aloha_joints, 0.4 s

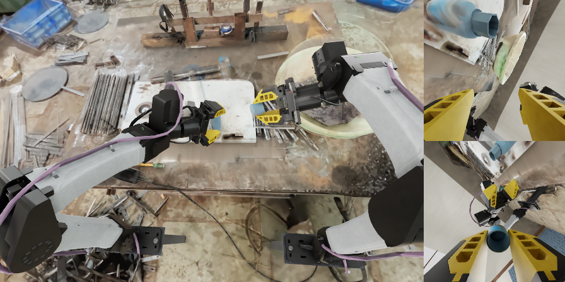R joints 6 97 87 -69 -72 54, 311 -101 284, -3 95 -31, -67 -25 -70, 31. L joints -31 88 53 2 26 -91, 334 7 183, 43 -76 -49, 48 -27 83, 69. Camera 14 -36 700, 44 11 -89, 5 -99 -9
[-0.534, 1.535, 0.924, 0.034, 0.453, -1.587, 0.74, 0.101, 1.694, 1.513, -1.201, -1.249, 0.941, 0.33]

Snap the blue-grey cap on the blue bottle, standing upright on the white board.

[-0.673, 1.445, 0.725, 0.503, 0.196, -1.404, 0.74, 0.101, 1.694, 1.513, -1.201, -1.249, 0.941, 0.00]
